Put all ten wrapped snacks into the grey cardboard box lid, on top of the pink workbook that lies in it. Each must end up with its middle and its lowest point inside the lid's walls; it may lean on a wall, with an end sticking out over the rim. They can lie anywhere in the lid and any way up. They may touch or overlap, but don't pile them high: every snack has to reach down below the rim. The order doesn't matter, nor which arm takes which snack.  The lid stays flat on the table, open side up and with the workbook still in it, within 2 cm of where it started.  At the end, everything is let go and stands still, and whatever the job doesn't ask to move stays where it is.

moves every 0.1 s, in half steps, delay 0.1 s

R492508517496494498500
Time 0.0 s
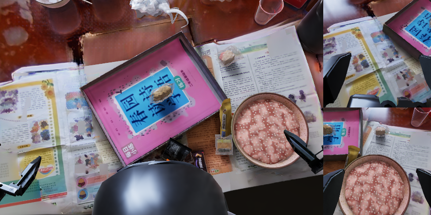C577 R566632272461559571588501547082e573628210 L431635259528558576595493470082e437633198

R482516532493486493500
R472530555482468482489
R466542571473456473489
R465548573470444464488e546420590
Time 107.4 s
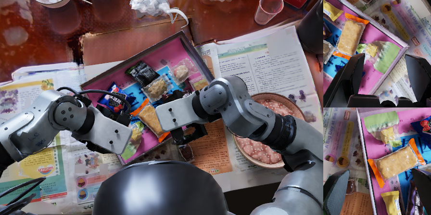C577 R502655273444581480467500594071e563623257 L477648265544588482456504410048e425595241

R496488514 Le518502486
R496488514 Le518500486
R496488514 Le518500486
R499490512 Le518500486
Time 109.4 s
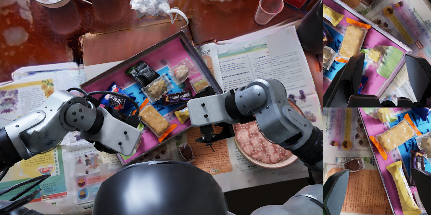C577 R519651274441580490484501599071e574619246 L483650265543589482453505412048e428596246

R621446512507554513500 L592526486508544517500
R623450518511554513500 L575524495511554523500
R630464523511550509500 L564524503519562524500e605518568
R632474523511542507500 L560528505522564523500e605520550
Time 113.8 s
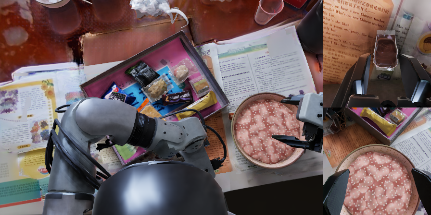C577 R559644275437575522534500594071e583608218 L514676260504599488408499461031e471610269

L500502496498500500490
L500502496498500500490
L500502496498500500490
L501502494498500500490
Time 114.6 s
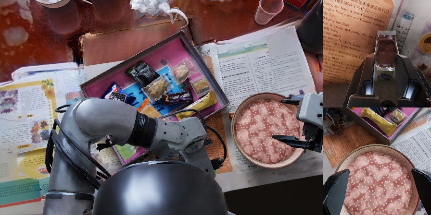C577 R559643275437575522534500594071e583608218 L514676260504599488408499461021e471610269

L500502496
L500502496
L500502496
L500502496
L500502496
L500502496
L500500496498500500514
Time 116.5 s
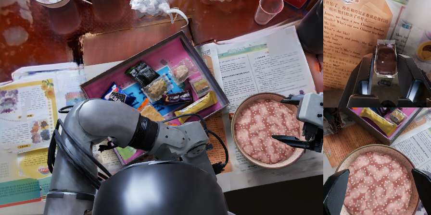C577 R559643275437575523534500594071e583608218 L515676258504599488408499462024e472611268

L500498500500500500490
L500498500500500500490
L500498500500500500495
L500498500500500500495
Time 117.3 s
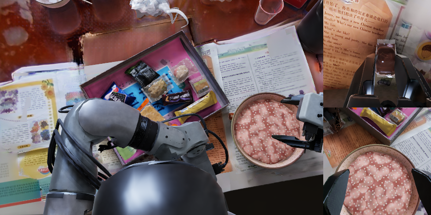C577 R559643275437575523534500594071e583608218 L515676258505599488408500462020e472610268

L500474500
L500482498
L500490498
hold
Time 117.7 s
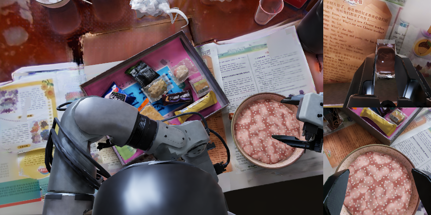C577 R559643275437575523534500594071e583608218 L515673258505599488408500462020e471608269

hold
hold
L500474502
L502450500
L495426526498494498500
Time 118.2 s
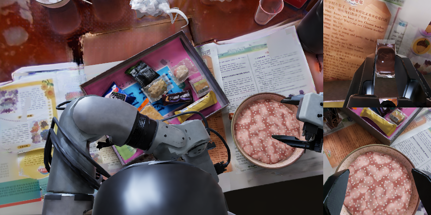C577 R559643275437575523534500594071e583608218 L515670258505599488408500462020e470607269

L488418549496488496500
L483442579495468489500
L485470595494454483500
L482490603495438477500
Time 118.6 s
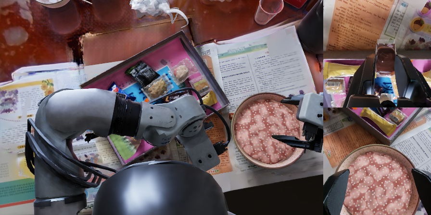C577 R559643275437575523534500594071e583608218 L512658268510599488413502450020e464601269

L482496603497430475500e457534493
L484498601501426476500e467536492
L486496605507424477500
L481492611513422477500
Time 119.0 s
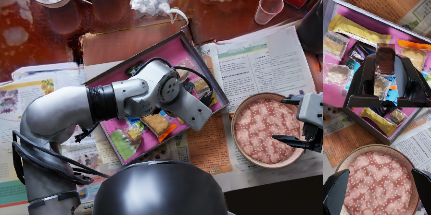C577 R559643275437575523534500594071e583608218 L509658285527596492442509419020e456606268

L479494608511420477500
L477496612510422479500
L474498618512424481500
L473516616512442485500
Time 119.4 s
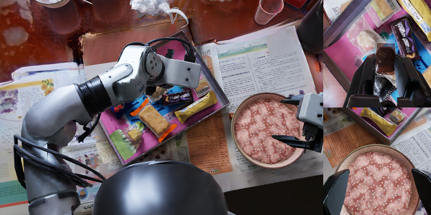C577 R559643275437575523534500594071e583608218 L505658304538592514486520403020e456610267

L469534609509456489500
L475554576507478495500
L477564544506488501500
L484552518506496503500
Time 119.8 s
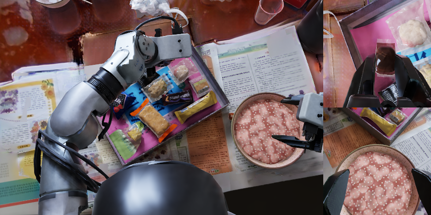C577 R559643275437575523534500594071e583608218 L503666318540588525512522403020e463614268

L489536511506500505500
L491518509504502504515
L495508506504502504515
L494502503502500504509
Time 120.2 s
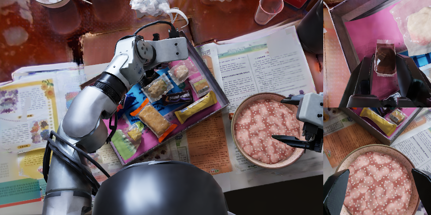C577 R559643275437575523534500594071e583608218 L502672320540588527513523404029e466618267

L496498502
L488478499
L485456494
L465420486496506500500
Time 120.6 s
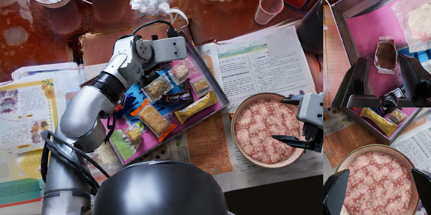C577 R559643275437575523534500594071e583608218 L500670320538588527513524404034e463617267

L453396474489510495500e430460496
L422406475483512492500e427464488
L406428481483514492500
L417454490491512495500
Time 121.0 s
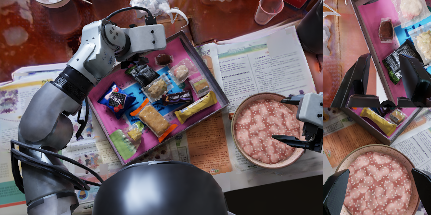C577 R559643275437575523534500594071e583608218 L488655317542589519511515402034e451611266

L440468495496510498500
L470484499498506500500
L486492502
L496494504
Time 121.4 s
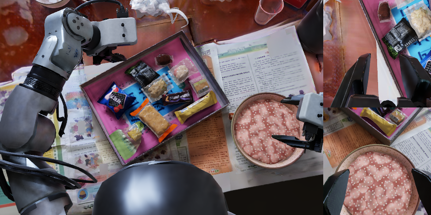C577 R559643275437575523534500594071e583608218 L478650316545589513508511401034e446608264

L500496504
L500496504
L498496504
L498496504
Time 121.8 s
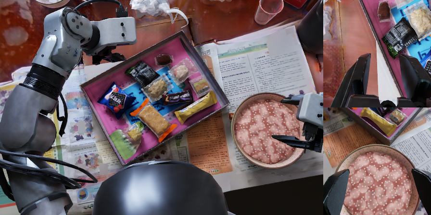C577 R559643275437575523534500594071e583608218 L478650316545588513507511401034e446608264

L498496504
L498496504
L498496504
L498496504
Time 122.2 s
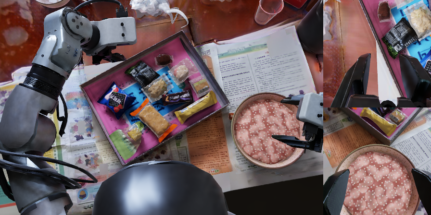C577 R559643275437575523534500594071e583608218 L478650316545588513507511401034e446608264

L498496504
L498496504
L498496504
L498496504
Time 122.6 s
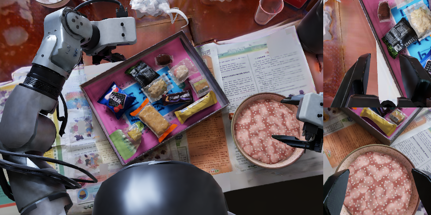C577 R559643275437575523534500594071e583608218 L478650316545588513507511401034e446608264

L498496504
L498496504
L498496502
L498496502
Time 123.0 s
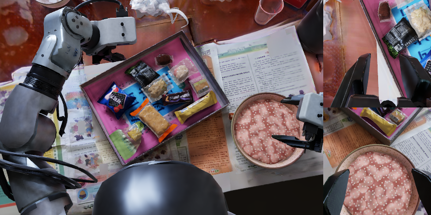C577 R559643275437575523534500594071e583608218 L478650316545589513507511401034e446608264

L498496502
L498498502
hold
hold
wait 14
done
